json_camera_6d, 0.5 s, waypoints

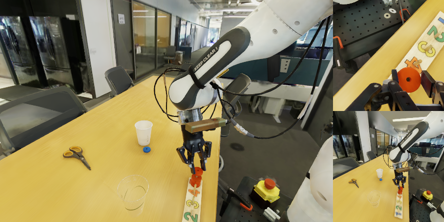R 116 213 594, 16 99 -3, -92 14 -36, 37. Camera 532, 4 -90 -44
{"arm": {"position": [0.116, 0.213, 0.594], "rotation": [0.355, -0.084, -0.931, -0.921, 0.138, -0.364], "gripper": 0.037}}

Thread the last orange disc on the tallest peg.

{"arm": {"position": [0.116, 0.218, 0.597], "rotation": [0.353, -0.093, -0.931, -0.922, 0.137, -0.363], "gripper": 0.001}}
